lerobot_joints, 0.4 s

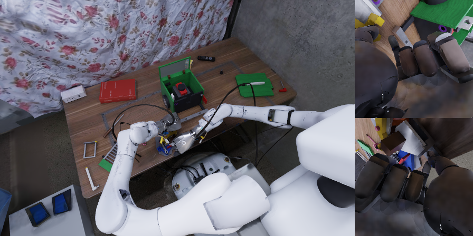R joints -28 -23 -59 -94 -89 46 2, 336 187 8, 34 26 -91, 1 -96 -27, 0, tips -53 -158 224, -56 -164 223, -25 -142 141, -5 -144 132, 11 -151 128. L joints 30 71 41 -110 86 -46 22, 453 170 82, 48 4 -88, 29 -95 12, 20, tips -68 149 214, -69 180 218, -35 149 126, -22 154 116, -3 163 109. Camera 30 341 963, 46 -23 -86, -45 -89 0
{"right_j1.pos": -27.5, "right_j2.pos": -23.3, "right_j3.pos": -59.3, "right_j4.pos": -94.4, "right_j5.pos": -89.4, "right_j6.pos": 46.2, "right_j7.pos": 1.9, "right_grip.pos": 0, "right_thumb_x.pos": -52.7, "right_thumb_y.pos": -158.0, "right_thumb_z.pos": 224.4, "right_index_x.pos": -55.7, "right_index_y.pos": -164.3, "right_index_z.pos": 223.0, "right_middle_x.pos": -25.0, "right_middle_y.pos": -142.1, "right_middle_z.pos": 141.5, "right_ring_x.pos": -5.2, "right_ring_y.pos": -143.6, "right_ring_z.pos": 131.6, "right_little_x.pos": 11.1, "right_little_y.pos": -150.9, "right_little_z.pos": 128.0, "left_j1.pos": 30.3, "left_j2.pos": 71.2, "left_j3.pos": 40.7, "left_j4.pos": -110.5, "left_j5.pos": 86.3, "left_j6.pos": -45.8, "left_j7.pos": 22.3, "left_grip.pos": 21, "left_thumb_x.pos": -68.5, "left_thumb_y.pos": 148.6, "left_thumb_z.pos": 214.5, "left_index_x.pos": -68.7, "left_index_y.pos": 179.7, "left_index_z.pos": 218.0, "left_middle_x.pos": -34.9, "left_middle_y.pos": 149.4, "left_middle_z.pos": 125.5, "left_ring_x.pos": -21.6, "left_ring_y.pos": 153.7, "left_ring_z.pos": 116.2, "left_little_x.pos": -2.6, "left_little_y.pos": 162.6, "left_little_z.pos": 108.5}

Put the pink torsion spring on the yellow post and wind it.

{"right_j1.pos": -27.5, "right_j2.pos": -23.3, "right_j3.pos": -59.4, "right_j4.pos": -94.3, "right_j5.pos": -89.4, "right_j6.pos": 46.2, "right_j7.pos": 2.2, "right_grip.pos": 0, "right_thumb_x.pos": -52.9, "right_thumb_y.pos": -157.7, "right_thumb_z.pos": 224.6, "right_index_x.pos": -55.7, "right_index_y.pos": -164.3, "right_index_z.pos": 223.0, "right_middle_x.pos": -25.0, "right_middle_y.pos": -142.1, "right_middle_z.pos": 141.5, "right_ring_x.pos": -5.2, "right_ring_y.pos": -143.6, "right_ring_z.pos": 131.6, "right_little_x.pos": 11.0, "right_little_y.pos": -151.0, "right_little_z.pos": 127.9, "left_j1.pos": 43.7, "left_j2.pos": 75.6, "left_j3.pos": 32.1, "left_j4.pos": -117.4, "left_j5.pos": 68.8, "left_j6.pos": -31.2, "left_j7.pos": 8.9, "left_grip.pos": 28, "left_thumb_x.pos": -69.0, "left_thumb_y.pos": 147.6, "left_thumb_z.pos": 214.8, "left_index_x.pos": -69.2, "left_index_y.pos": 180.9, "left_index_z.pos": 218.4, "left_middle_x.pos": -34.9, "left_middle_y.pos": 149.4, "left_middle_z.pos": 125.5, "left_ring_x.pos": -21.6, "left_ring_y.pos": 153.7, "left_ring_z.pos": 116.2, "left_little_x.pos": -2.6, "left_little_y.pos": 162.6, "left_little_z.pos": 108.5}
